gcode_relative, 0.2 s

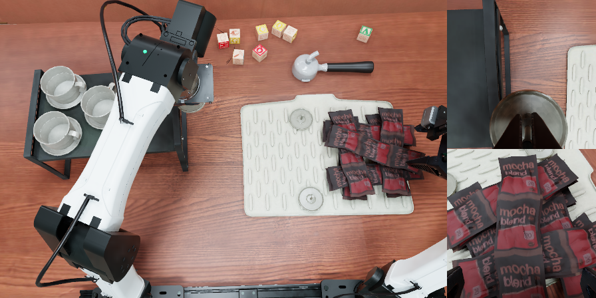R 300 -370 138, 26 58 -77, 91 -41 -1, 83. L 386 113 267, 38 0 -92, 0 -100 -1, 6. Camera 25 36 895, 35 2 -94, -3 -100 -3

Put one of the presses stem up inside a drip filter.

T1 G91 G1 X0.0 Y0.0 Z0.0 A0.0 B0.0 C0.0 S81.8
T2 G91 G1 X7.8 Y27.9 Z4.0 A-0.1 B0.2 C2.1 S0.0
